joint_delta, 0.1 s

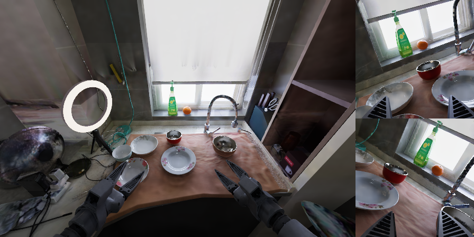R joints -105 -18 7 -137 -13 0 13, 423 -178 141, 91 33 -26, 41 -80 44, 58. L joints 112 7 -15 -140 1 -3 -21, 395 214 169, 93 -29 -23, -35 -91 -24, 77. Base. Camera 51 25 651, 84 0 -55, 0 -100 0

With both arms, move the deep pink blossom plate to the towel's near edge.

R550438502558460553522487 L457559491551558452480484 B500500500
